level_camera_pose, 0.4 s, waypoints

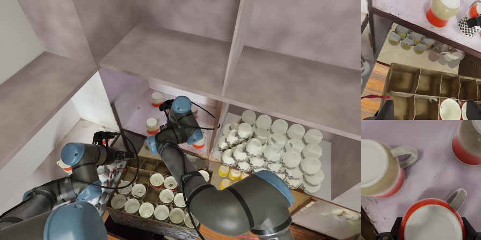R -51 962 704, -19 93 31, 85 0 53, 68. L -249 902 507, 35 82 45, 94 -33 -13, 87. Camera 1002, 0 78 62, 100 0 0
R487741426481593531585500553068 L438725377535582545594467487087

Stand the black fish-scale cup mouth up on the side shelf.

R487737425480593531585501552043 L438722374533583545593465496088
